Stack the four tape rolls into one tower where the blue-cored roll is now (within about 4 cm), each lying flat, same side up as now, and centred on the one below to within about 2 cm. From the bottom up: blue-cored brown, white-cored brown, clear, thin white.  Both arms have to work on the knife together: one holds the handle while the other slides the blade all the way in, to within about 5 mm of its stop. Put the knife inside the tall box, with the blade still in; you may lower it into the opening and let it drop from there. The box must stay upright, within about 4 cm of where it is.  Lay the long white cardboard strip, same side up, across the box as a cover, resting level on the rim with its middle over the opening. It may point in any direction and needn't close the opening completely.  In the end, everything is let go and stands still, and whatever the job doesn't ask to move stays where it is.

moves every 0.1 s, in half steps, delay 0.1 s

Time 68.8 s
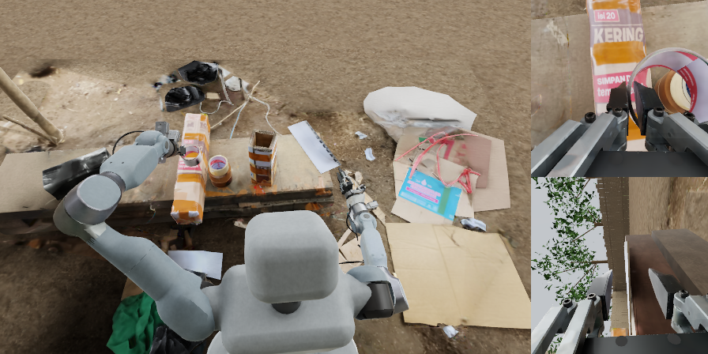C556 R587798459470500595500600500040e602769302 L412746446504584554600497496008e402641325

L565512514
L561514513e537490530
L561518513e537492530
L553520511500500502492
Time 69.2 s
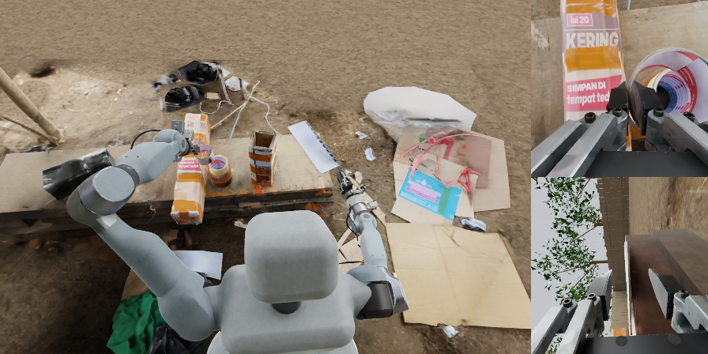C556 R587798459470500595500600500040e602769302 L425748449504584555600498496008e407639330

L532516505
L528518504
L523522507
L528524504
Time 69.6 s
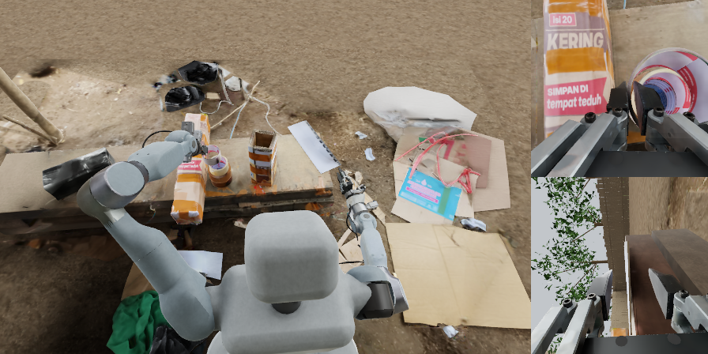C556 R587798459470500595500600500040e602769302 L431752450504584554600498496008e411640334

L520518504500498502492
L512518502e492516509
L508516502e485520505
L502518498
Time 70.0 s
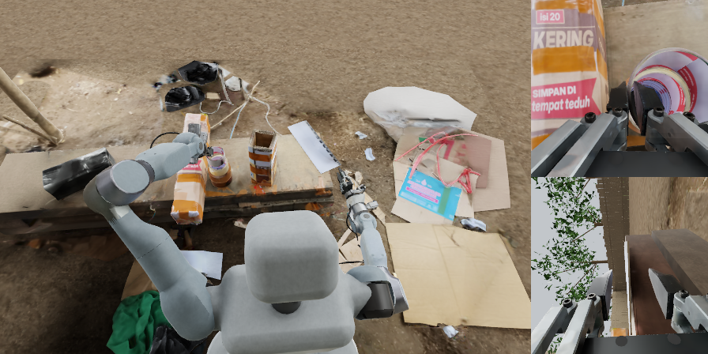C556 R587798459470500595500600500040e602769302 L433755451503584555600499497008e411642337

L502518498
L502516500
L500516500
L500510500
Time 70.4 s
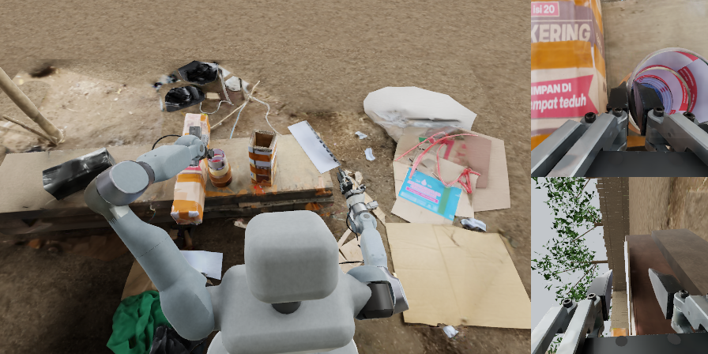C556 R587798459470500595500600500040e602769302 L434758450503584554600499497008e410644337

L500506500e490510500
Le490508498
hold
hold
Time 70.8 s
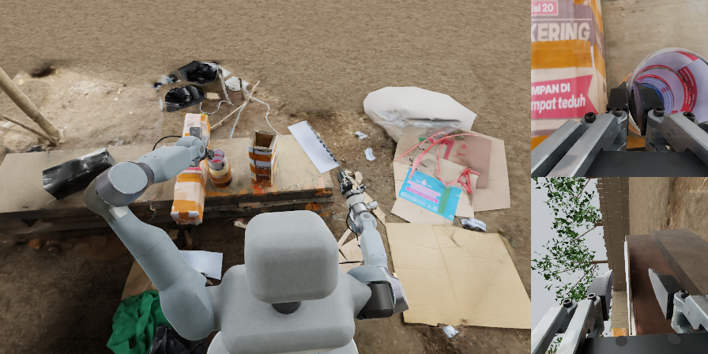C556 R587798459470500595500600500040e602769302 L434758451503584555600499497008e409645338

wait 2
R499500506 L500502500500500500525
R496500511 L500502500500500500525
R494498517 L500502500500500500519
R492500521 L500500502500500500505
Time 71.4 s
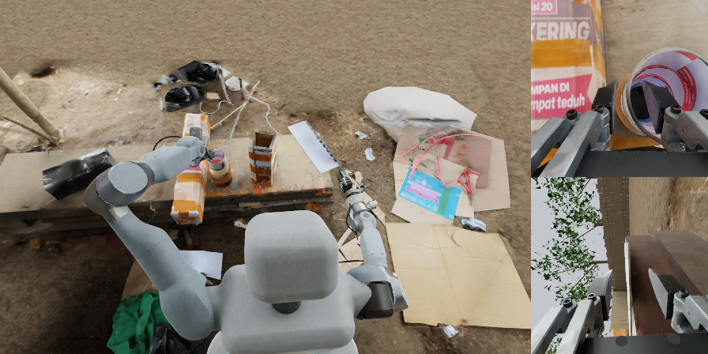C556 R586798461470499595500600501040e602769304 L434759450503584554600499497031e409645337

R493500523 L500486492
R491500525 L500470482
R491500525 L494452470e473480455
R491502523 L490444461e467478444
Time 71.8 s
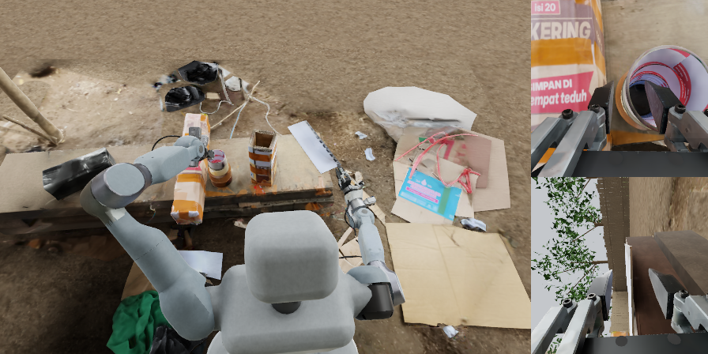C556 R585797466470499595500600501040e600769308 L433754447502584554600499497031e407643333

R495502515 L496456472
R495502515 L485462472498504498500
R492500519 L466464460497506497500
R493500515 L467470474
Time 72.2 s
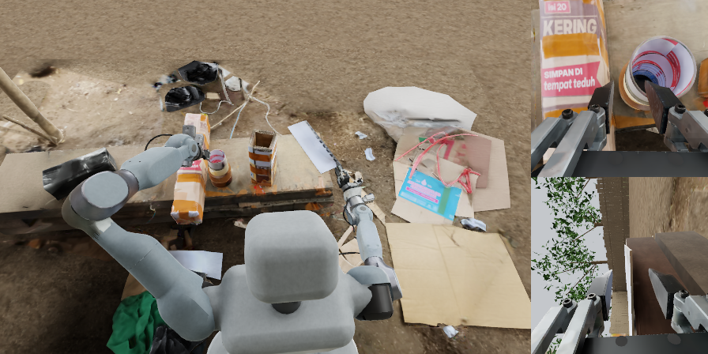C556 R584798469470500595500600500040e599769312 L429746440505585553600498494031e402640324

R493500515 L472472476502498500500e497476465
R492502519 L466470466e497472456
R492500519 L462470469502496502500
R495498515 L469480473
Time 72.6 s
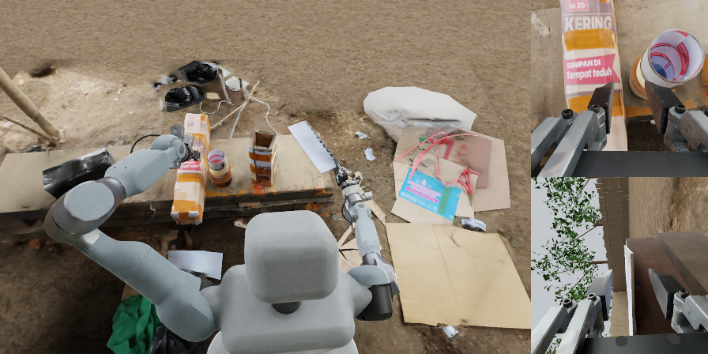C556 R583797473470499595500600501040e598768315 L422740434504584554600498496031e400637316

R496500507500500500460 L485492485
R496500501500500500460 L495496495e506490493
R498502500500500500472 Le509490498
R498502500500500500492
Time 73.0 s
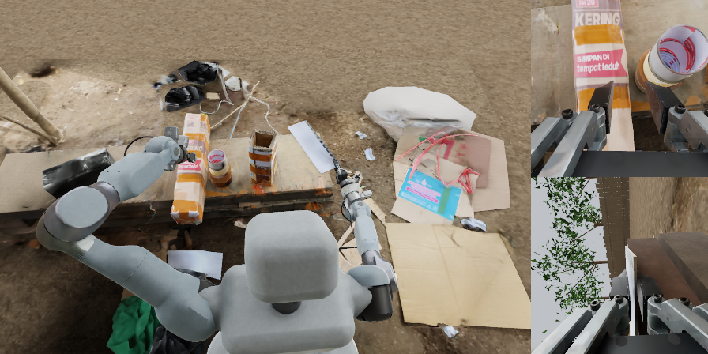C556 R583797474470499595500600501002e597768317 L421739432503584554600498496031e399636313

hold
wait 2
R500488500
R500476500
R502464500
